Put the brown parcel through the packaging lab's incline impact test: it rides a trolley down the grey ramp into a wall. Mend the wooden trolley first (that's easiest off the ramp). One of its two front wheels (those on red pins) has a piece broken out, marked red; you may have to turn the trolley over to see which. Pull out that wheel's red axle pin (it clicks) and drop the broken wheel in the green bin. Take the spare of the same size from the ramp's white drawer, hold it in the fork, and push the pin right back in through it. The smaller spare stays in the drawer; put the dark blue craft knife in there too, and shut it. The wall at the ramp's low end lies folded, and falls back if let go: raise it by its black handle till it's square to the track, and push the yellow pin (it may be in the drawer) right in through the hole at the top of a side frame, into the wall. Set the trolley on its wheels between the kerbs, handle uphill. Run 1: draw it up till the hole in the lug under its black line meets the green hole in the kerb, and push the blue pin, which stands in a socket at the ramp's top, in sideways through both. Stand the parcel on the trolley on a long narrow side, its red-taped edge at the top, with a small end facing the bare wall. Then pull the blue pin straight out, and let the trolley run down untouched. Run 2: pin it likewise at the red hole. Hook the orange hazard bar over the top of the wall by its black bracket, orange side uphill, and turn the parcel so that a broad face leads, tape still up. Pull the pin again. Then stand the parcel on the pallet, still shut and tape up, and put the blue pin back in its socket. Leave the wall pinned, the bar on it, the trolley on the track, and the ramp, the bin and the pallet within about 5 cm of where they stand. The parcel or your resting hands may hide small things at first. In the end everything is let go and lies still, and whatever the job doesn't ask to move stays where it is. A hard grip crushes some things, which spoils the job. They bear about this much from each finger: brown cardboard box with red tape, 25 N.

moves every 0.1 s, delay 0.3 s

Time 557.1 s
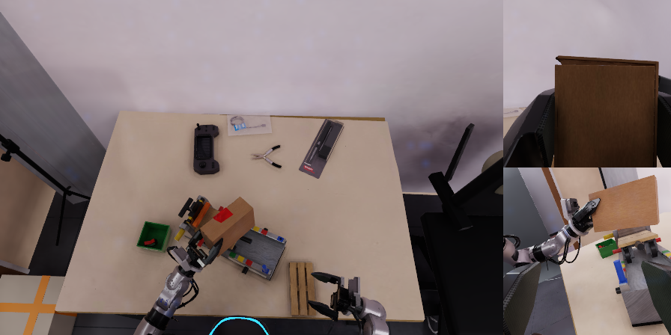C561 R540727282407481533525536590078e574725224 L478716318561462569569482430057e429740245

L524493484494522500500
L523495485494522500500
L522496485495522500500
L520499486494522500500
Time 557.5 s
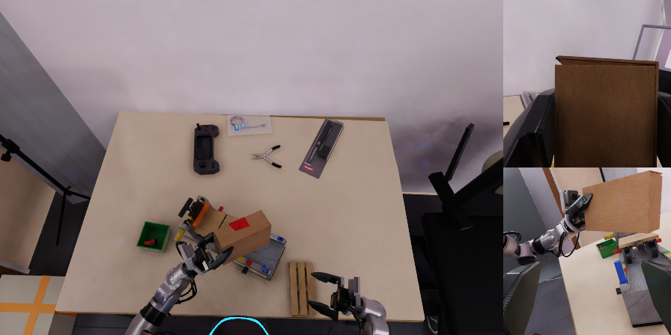C561 R540727282407481532524535590078e574724224 L487713312578467553548478415057e427735249

L520500487494521500500
L519501487494521500500e509500517
L520501487495521500500
L518501488495520500500
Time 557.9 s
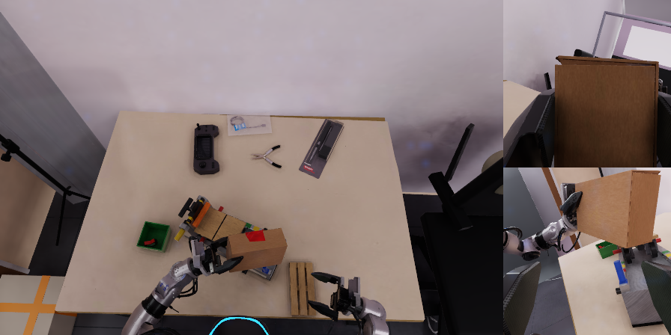C561 R540727282408481533525536590078e574724224 L496711305590471531524475406057e428733255

L515501491495517500500
L512501492495514499500
L506499496497508498500
L505498497498507498500
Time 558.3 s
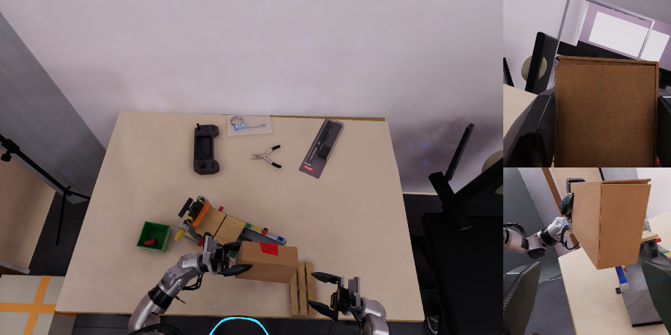C561 R540727282408481533525536590078e574724224 L503712300596473509501471404057e431732260

L504496497498507498500
L506496497498507499500
L505497497498507499500
L506496497498507498500
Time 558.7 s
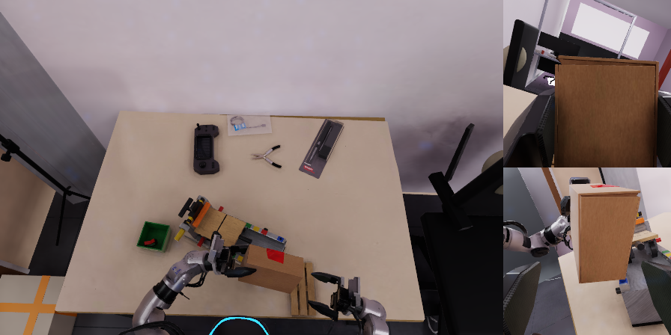C561 R540727282407481533525536590078e574724224 L507713297597474498490468406057e433732264

L505496497498507498500
L503496499498504498500
L500496501
L499495501
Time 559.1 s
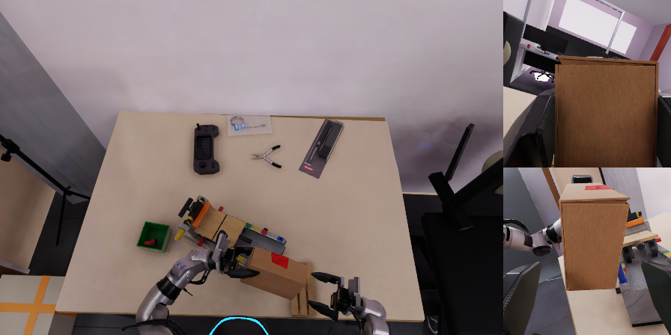C561 R540727282407481533525536590078e574724224 L509713296596475490482466408057e435731266

L499495501
L498494501
L498495502
L499495502
L499496502
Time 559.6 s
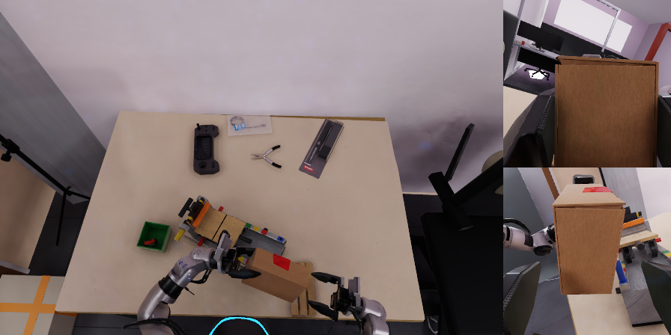C561 R540727282407481533525536590078e574724224 L510713295596475488479465409057e436731267

L499497501
hold
hold
hold
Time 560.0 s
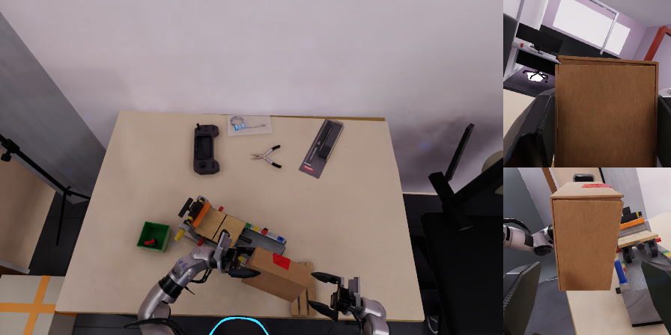C561 R540727282407481533525536590078e574724224 L510712295596473488479465409057e436731267

hold
R485498503
R472497506499499499500
R471496504
R474496504
R477496504
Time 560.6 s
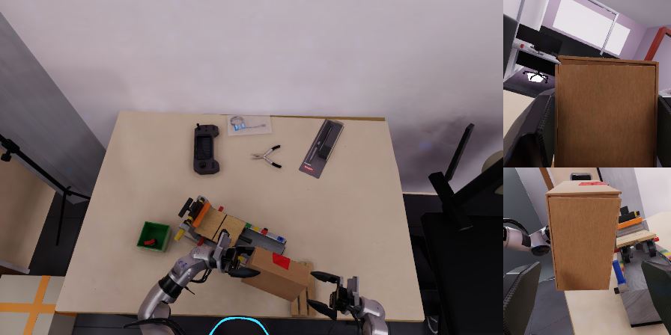C561 R538727283408482534526536590078e574724224 L510712296596473488479465409057e436731267

R477495504
R483496503
R486497502
R488497502
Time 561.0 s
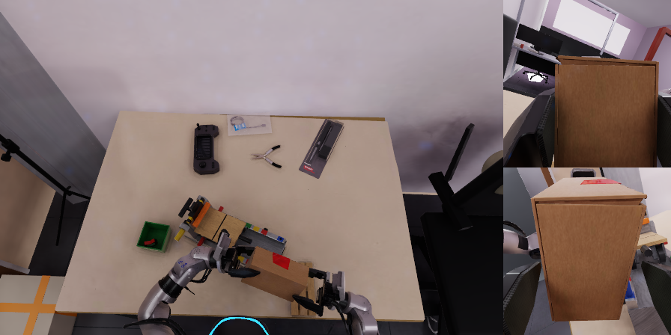C561 R530726285407483533525536590078e574724226 L510712296596473488479465409057e436731267

R488497502
R489497501
R490498501
R491498501
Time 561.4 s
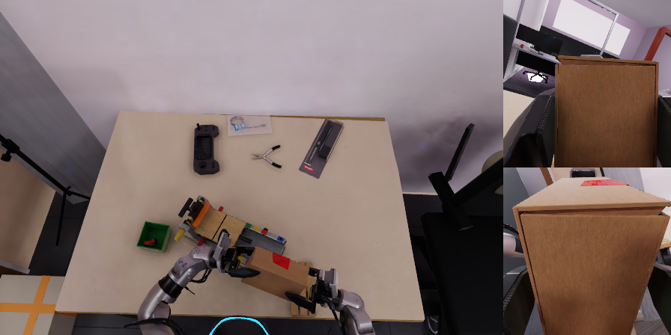C561 R525725286407483533525536590078e574725227 L510712296596473488479465409057e436731267

R491497501
R492498500
R494498499
R496498499500499501494
